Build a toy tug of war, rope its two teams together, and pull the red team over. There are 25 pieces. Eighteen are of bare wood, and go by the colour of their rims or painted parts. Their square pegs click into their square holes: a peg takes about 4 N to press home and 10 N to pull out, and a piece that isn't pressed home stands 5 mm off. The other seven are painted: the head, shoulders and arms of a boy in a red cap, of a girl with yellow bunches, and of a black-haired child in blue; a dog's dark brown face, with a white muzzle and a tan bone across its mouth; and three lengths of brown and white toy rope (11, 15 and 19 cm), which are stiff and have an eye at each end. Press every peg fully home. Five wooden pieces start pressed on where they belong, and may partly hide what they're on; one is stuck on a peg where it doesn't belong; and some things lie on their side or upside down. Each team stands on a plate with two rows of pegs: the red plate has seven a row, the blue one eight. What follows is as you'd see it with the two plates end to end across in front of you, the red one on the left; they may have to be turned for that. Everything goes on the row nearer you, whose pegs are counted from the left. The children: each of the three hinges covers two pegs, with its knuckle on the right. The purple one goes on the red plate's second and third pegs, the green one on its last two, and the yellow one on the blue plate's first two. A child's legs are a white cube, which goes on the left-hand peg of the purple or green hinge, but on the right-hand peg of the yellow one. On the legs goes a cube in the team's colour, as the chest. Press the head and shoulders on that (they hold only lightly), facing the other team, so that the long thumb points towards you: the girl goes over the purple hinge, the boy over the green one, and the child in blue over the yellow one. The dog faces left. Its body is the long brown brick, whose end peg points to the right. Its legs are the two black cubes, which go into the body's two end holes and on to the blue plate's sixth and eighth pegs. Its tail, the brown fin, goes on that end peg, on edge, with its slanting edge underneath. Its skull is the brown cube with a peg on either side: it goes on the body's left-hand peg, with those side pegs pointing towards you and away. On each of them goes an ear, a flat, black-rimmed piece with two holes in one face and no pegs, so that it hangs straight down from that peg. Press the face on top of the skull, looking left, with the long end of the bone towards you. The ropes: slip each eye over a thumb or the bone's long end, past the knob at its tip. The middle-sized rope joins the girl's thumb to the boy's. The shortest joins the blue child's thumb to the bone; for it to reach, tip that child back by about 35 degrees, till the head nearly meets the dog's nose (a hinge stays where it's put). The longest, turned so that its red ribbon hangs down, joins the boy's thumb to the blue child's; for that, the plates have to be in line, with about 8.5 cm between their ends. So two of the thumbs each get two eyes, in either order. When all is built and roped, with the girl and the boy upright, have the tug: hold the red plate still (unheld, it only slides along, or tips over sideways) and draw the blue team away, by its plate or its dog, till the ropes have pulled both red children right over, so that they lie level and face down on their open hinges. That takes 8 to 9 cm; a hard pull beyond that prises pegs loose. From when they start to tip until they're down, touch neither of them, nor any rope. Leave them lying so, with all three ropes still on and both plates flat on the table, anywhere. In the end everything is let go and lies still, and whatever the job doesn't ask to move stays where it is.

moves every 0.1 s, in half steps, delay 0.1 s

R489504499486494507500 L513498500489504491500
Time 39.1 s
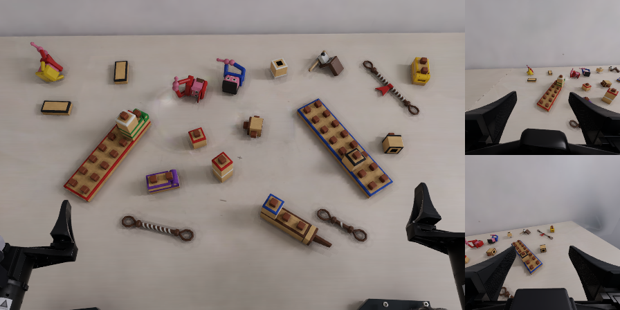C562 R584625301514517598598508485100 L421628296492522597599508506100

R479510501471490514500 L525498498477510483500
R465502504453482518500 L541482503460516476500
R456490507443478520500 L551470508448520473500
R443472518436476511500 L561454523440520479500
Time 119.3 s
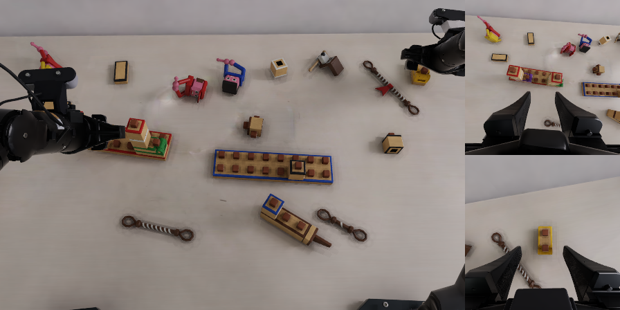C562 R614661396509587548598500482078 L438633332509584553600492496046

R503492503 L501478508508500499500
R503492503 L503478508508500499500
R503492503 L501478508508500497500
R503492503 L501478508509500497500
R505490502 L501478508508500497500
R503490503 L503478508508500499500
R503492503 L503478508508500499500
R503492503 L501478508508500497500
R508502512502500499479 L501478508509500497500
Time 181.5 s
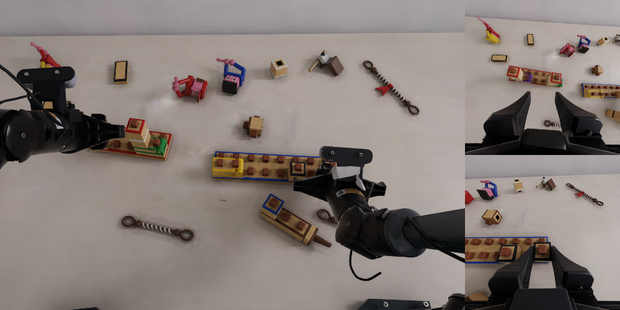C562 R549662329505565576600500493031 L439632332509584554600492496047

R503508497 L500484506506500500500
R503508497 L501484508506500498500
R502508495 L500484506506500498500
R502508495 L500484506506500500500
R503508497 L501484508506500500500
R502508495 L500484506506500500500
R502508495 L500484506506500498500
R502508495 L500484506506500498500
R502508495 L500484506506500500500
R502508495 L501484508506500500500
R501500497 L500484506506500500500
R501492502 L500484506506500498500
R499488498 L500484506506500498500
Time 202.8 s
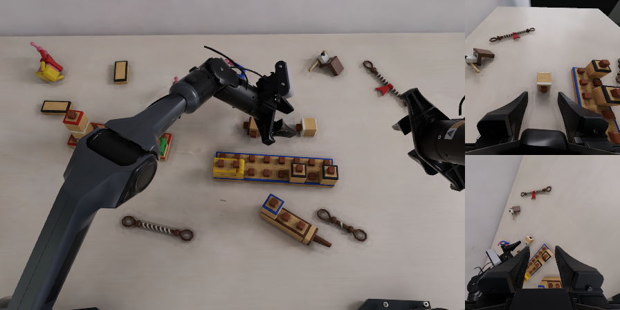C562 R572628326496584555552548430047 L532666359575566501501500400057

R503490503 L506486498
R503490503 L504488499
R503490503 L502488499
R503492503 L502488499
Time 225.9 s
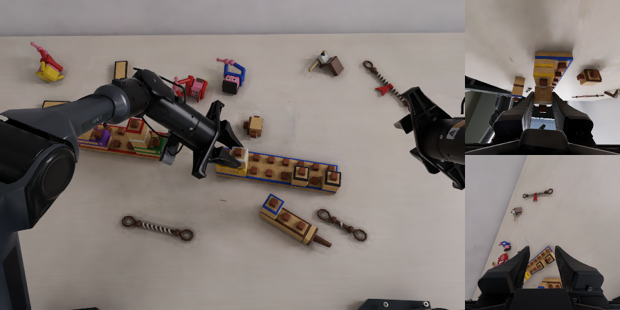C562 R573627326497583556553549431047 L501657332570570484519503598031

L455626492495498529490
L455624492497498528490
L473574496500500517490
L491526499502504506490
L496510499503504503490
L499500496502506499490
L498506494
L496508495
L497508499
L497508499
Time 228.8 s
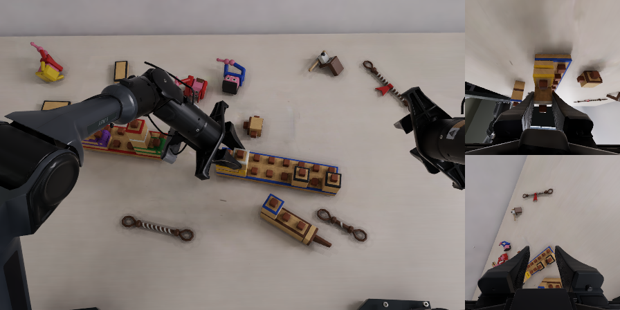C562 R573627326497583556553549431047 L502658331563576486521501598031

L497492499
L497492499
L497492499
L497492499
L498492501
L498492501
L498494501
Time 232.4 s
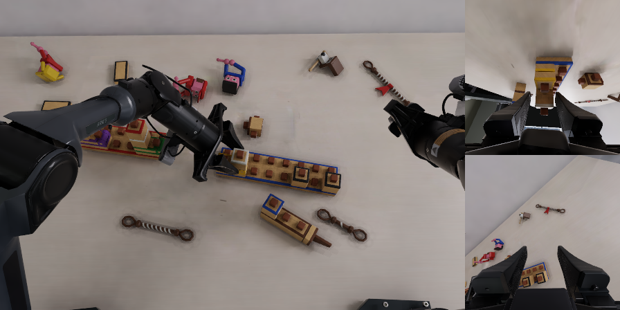C562 R573630334503567574588534466057 L500659331563576485521502598047

R388560482519396445500 L488432515503498497500
R374572448512392454500 L479430518520502504500
R369582422505390458500 L470438517536508511500
R384582403497398467500 L450442509557518523500
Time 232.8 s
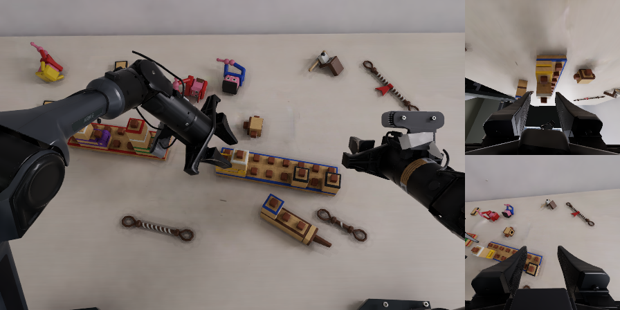C562 R555641327477563574597507525057 L496652332560579489524496597047

R399582391491406474500 L434446504571526533500
R421574388487420481500 L421440498583536539500
R436570387486428484500 L416430491589544543500
R455558399485442488500 L424426488586546540500
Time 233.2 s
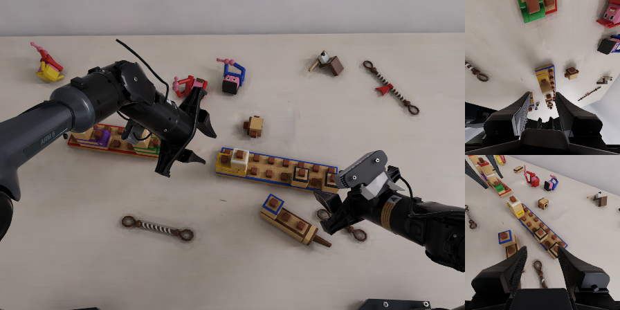C562 R541652310454570554574497567057 L482645330542590513546467582047

R467552410485450488500 L430424488581544538500
R478542436492462488500 L446430491568538532500
R487534456498470488500 L457434492560534528500
R488528479499482492500 L470446491547526520500
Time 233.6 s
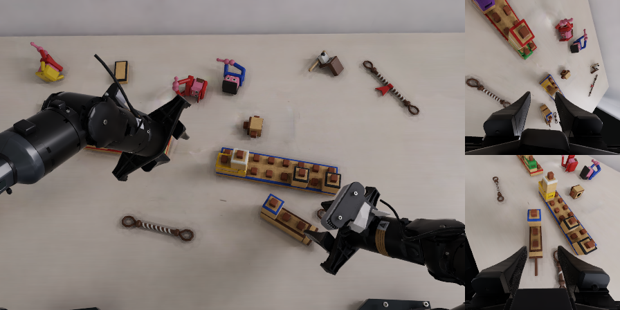C562 R537659299447576539555496583057 L471636327529587539571453553047

R487524492497494499500 L478454491537522515500
R487520500492504503500 L492466496523512507500
R490518501491508503500 L503472501515506501500
R493514498492508503500 L508476506509502497500
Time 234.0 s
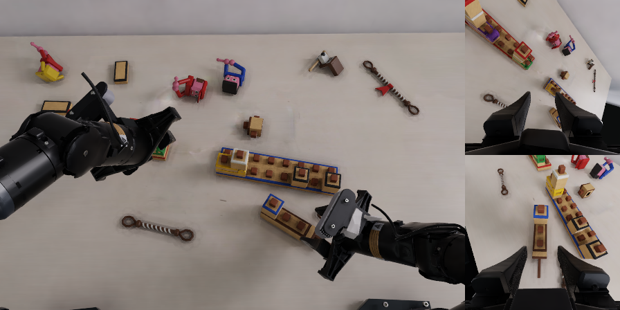C562 R535662299447576537554497584057 L467633325526584547579454539047

R497508499494504502500 L508478506507500495500
R499506498 L508478506507500495500
R501508496 L508478506506500494500
R499508496 L510478505506500494500
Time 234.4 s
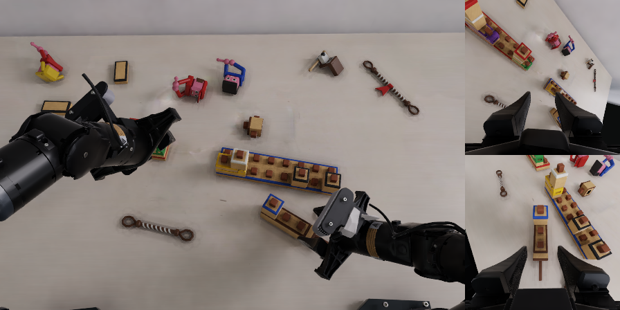C562 R535662299446576537554498584057 L467632325526584547580454539047

R499508496 L510478505506500494500
R499506496 L508480506506498494500
R499506496 L508480506506498494500
R499506496 L508478506506498494500
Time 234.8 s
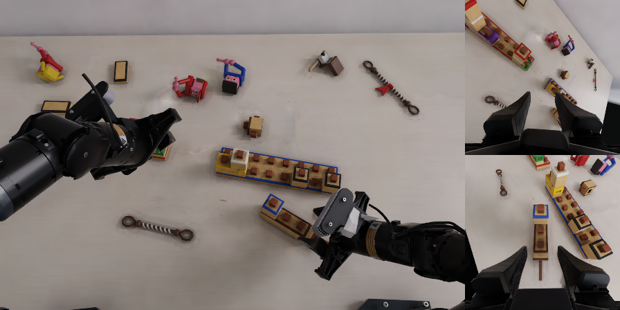C562 R535662299447576536554498584057 L467633325526584547580454538047

R499504496 L508478506506498494500
R499504496 L510478505506498494500
R499506496 L510478505506498494500
R499504496 L508478506506498494500
R499504496 L510478505506498494500
R499506496 L525488498492490490510
R499504496 L540500493478482484510
R499504496 L568512487458474483505
R499506496 L592524483447468480500
R499506496 L621532475437466484500
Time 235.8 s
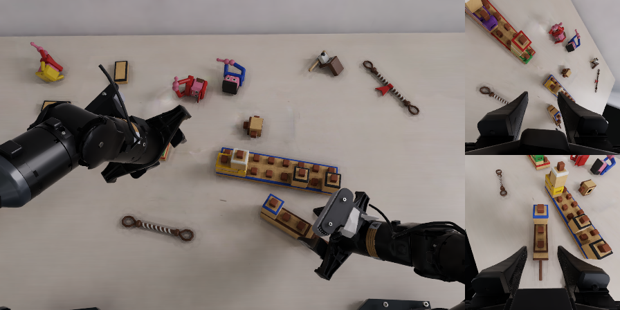C562 R535662299447576536555498584057 L474636324526590534574458553056

R499504496 L637536468433466485500
R499504496 L642540457435468489500
R499506496 L637540450438470492500
R499506496 L623536447444476496500
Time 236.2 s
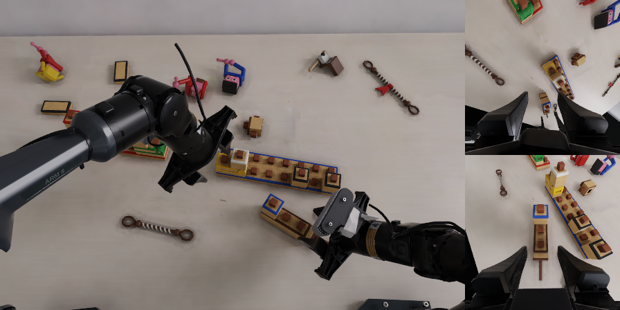C562 R535662299447576536555498584057 L496645319527596505562479576056

R499504496 L611532447451480498500
R499506496 L595526457463484498500
R499506496 L584522469475488496500
R499504496 L559518475484492497500
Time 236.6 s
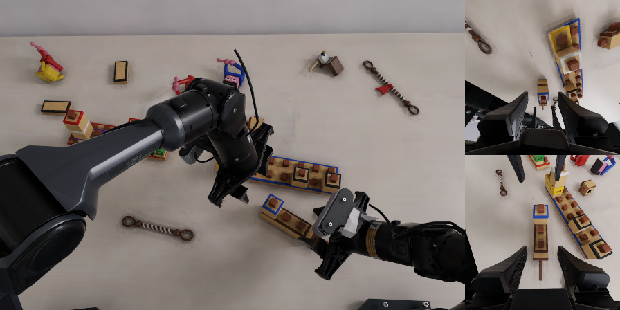C562 R535662299447576536554498584057 L511652313526596487556496583056

R499504496 L537518479489496498500
R499506496 L522508484493496498500
R499504496 L518498490495496498500
R499504496 L514490493497496497500
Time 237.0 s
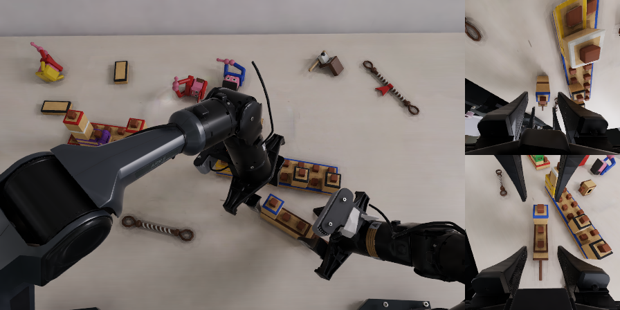C562 R535662299447576536555498584057 L514656311525595483556500583056

R499506496 L515488495499496496500
R499504496 L515488495499496496500
R499504496 L515488495499496496500
R499506496 L515488495499496496500
R499504496 L515488495499496496500
R499504496 L514488497499496496500
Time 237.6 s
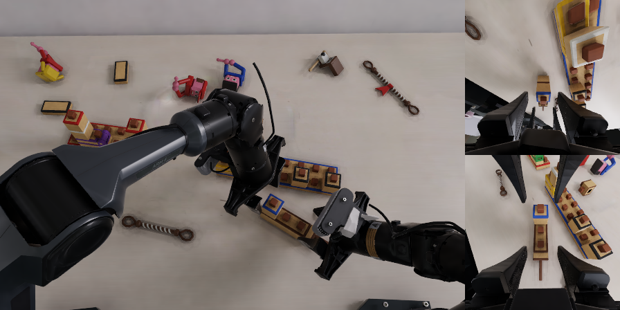C562 R535662299447576536555498584057 L514656310526595483555500583056

R499506496 L510490499
R499506496 L504492501
R499504496 L502494499
R499504496 L502494499
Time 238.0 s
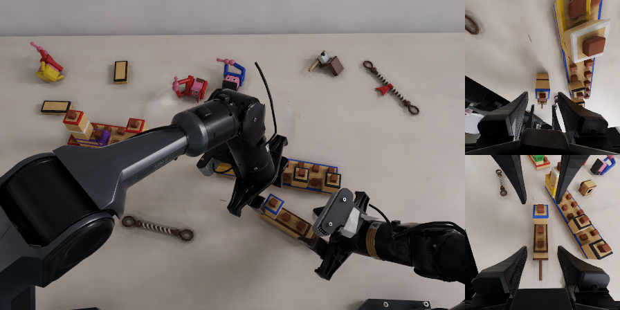C562 R535662299447576536555498584057 L515655310527595483554500584056

R499506496 L503494501
R499504496 L502494499
R499504496 L502494499
R499504496 L502496499
R499504496 L502496499
R499506496 L502496499
R499504496 L502496499
R499504496 L502496499
R495508498499496498500 L508508499501500497500
R491512499503492497500 L517522500502500495500
R489514499502494499500 L520538495
R487516500 L516552490499500498500
R485518499 L508552487
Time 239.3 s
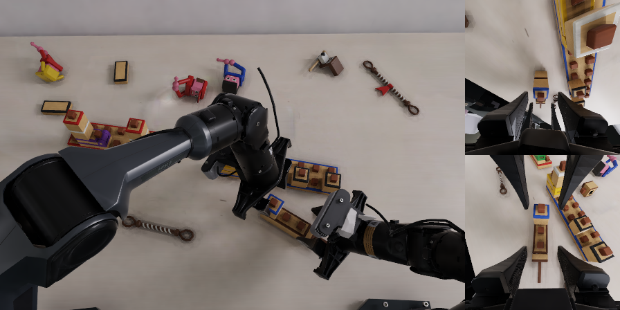C562 R534663299446576537552496585057 L518659309529594483553499585056

R485520499 L504544486497502503500
R484522501 L501530491
R484522503 L499518496
R483522506499500503500 L497512499
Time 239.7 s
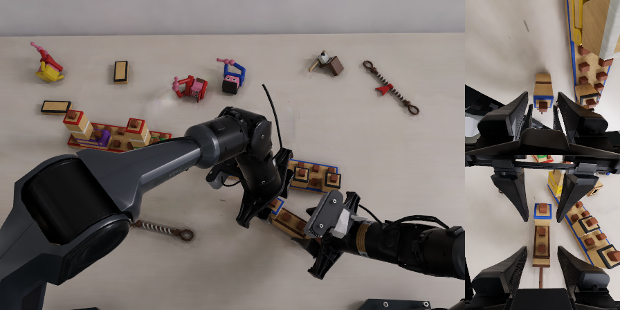C562 R532666300446577536552497585057 L519663307528594481554501584056

R480524509 L496510501
R482524510497504503500 L496508501
R487522511494508502500 L496508501
R491514510496506501500 L496510501
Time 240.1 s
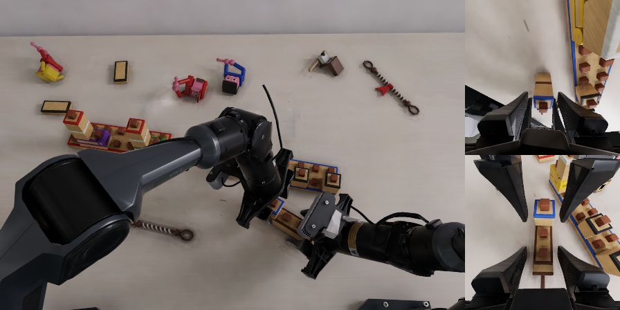C562 R530670300446577535554499584057 L519663307528594482554501584056

R494508506 L496510501
R495502504 L496508501
R494502502 L496510499
R494502502 L496510501
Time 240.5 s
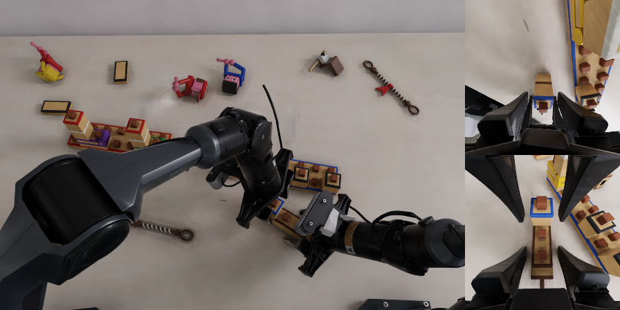C562 R530671301447577535555499584057 L519663307528594482554501584056

R494502502 L496508501
R494502502 L496508501
R494502502 L496510499
R494502502 L496508501
R494500502 L496510499
R496500501 L496508501
L496508501
L496508499
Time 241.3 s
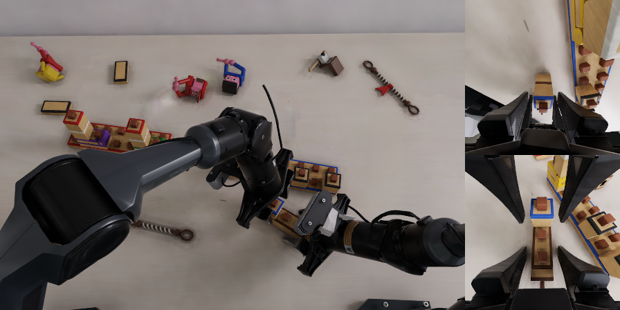C562 R529671301447577535554499584057 L519663307528594482554501584056

L496510499
R498500501500502500460 L496510501500502500460
R498500501500502500460 L496508501500502500460
R498500501500500500460 L496508501501502502460
R500500500500500500470 L496510499501500502469
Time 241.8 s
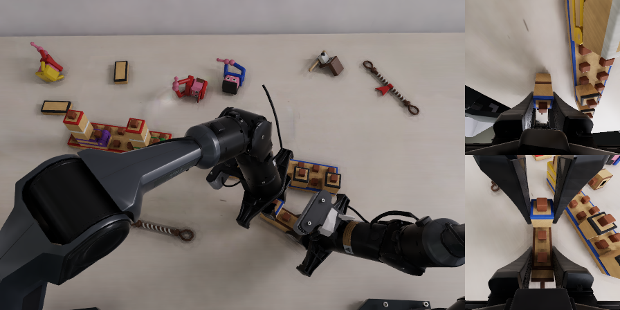C562 R529671301447577536555499584031 L519663307528594481554500584031

R500500500500500500470 L496508501501500502469
R500500500500500500470 L496508501501500502469
L496508501
L496510499
L496508501
L496508501
L496508501
L496508499
L496508501
L496508501
L496508499
L496508499
L496508501
L496508501
L496508499
R526526483489502487490 L501500502502500499490
R550550466480502473490 L504492505503500497490
R570564451474502462490 L510478509506500494490
R586576436467502454490 L515464514509500489490
R605588424462502445490 L520452516507500485490
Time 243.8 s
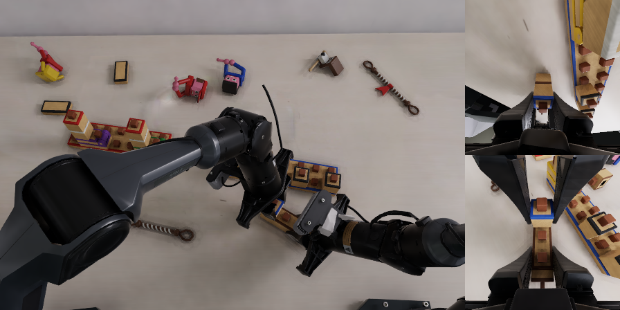C562 R529671301447577535555500584031 L519663307528594481554500584031

R619592415459502438490 L523442517508500480490
R631596406456504435490 L529432522516498480490
R644602395452502428490 L534422524524498477490
R654604388449502425490 L536418524519498481490
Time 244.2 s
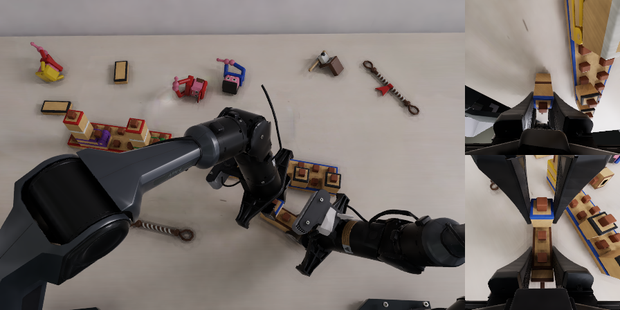C562 R529671301448578535555499584031 L519663307529594482554499584031

R664608380445504422490 L534412524512498485490
R673610375444504418490 L536408526511498477490
R680612366443502414490 L536414526513498470490
R678612366443500416490 L520452516512498481490
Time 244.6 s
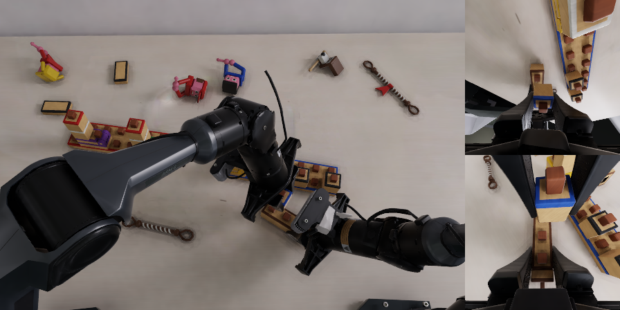C562 R529671301450580534556499583031 L524652309538592487553490584031

R678610366444500418490 L508480516516498492490
R614578414463500449490 L500490513512498498490
R552544461485500480490 L498492511508498499490
R527524480495500493490 L498492505
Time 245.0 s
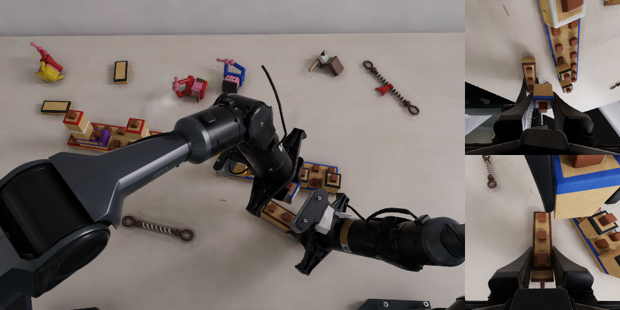C562 R530672301450580534555499583031 L525651311540591491552485584031

R501502497504498505490 L498492505
R494494502505498507490 L499492504
R494494502502500506490 L499492504
L498492505
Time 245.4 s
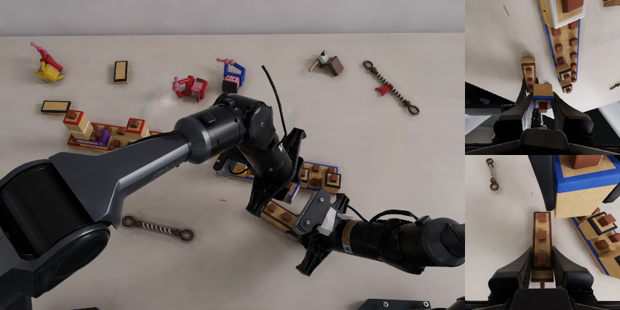C562 R529671301447578535555499584031 L525651311540591491551485584031

L498492505
L498492505
L498492505
L498492505
L498494505
